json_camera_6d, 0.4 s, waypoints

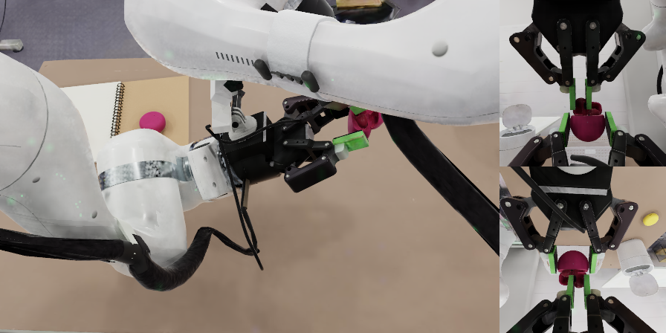R 126 -81 588, 61 47 64, -4 -79 62, 16. L 131 -54 609, 88 -27 -40, -3 79 -61, 49. Camera 694, -8 -62 -78
{"right": {"position": [0.126, -0.081, 0.588], "rotation": [-0.789, 0.406, 0.461, -0.043, -0.786, 0.617], "gripper": 0.016}, "left": {"position": [0.131, -0.054, 0.609], "rotation": [-0.482, -0.552, -0.680, -0.034, 0.788, -0.615], "gripper": 0.049}}

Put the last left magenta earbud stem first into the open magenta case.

{"right": {"position": [0.127, -0.078, 0.591], "rotation": [-0.793, 0.404, 0.456, -0.046, -0.786, 0.617], "gripper": 0.000}, "left": {"position": [0.131, -0.054, 0.608], "rotation": [-0.483, -0.551, -0.680, -0.034, 0.788, -0.614], "gripper": 0.009}}
